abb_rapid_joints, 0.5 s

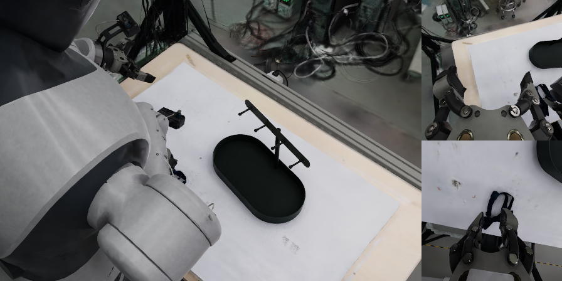R joints -69 -106 40 -64 -88 39 71, 309 123 66, 22 6 -97, 26 -97 -1, 35. L joints 91 -84 -109 -100 75 -35 -39, 454 327 198, 78 -25 -57, -28 -96 3, 121. Camera -183 -491 1186, 45 41 -79, 67 -74 0
T_ROB_R: MoveAbsJ [-68.5,-106.3,39.7,-64.3,-87.7,38.7,71.3], vmax, fine, tool0;
T_ROB_R: g_MoveTo 35.3;
T_ROB_L: MoveAbsJ [91.1,-83.6,-109.5,-100.2,75.3,-34.9,-39.4], vmax, fine, tool0;
T_ROB_L: g_MoveTo 120.6;

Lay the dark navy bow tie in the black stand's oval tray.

T_ROB_R: MoveAbsJ [-66.0,-108.1,37.8,-59.4,-85.0,40.6,70.2], vmax, fine, tool0;
T_ROB_R: g_MoveTo 33.9;
